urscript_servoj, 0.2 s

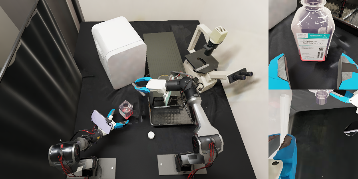R joints 6 88 -80 54 65 -120, 383 -16 285, 32 78 -54, -92 39 1, 10. L joints 6 85 -3 52 -53 124, 295 90 50, 65 -60 -46, -68 -73 0, 113. Camera -93 9 1052, 51 -1 -86, -4 -100 -1
servoj([0.1070, 1.5281, -1.3947, 0.9406, 1.1265, -2.0888]) # right
rq_move(236) # right
servoj([0.1011, 1.4751, -0.0497, 0.9141, -0.9325, 2.1704]) # left
rq_move(51) # left

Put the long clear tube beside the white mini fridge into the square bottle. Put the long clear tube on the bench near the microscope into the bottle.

rq_move(242) # right
servoj([0.0829, 1.5055, -0.0978, 0.9075, -0.9767, 2.1587]) # left
rq_move(55) # left
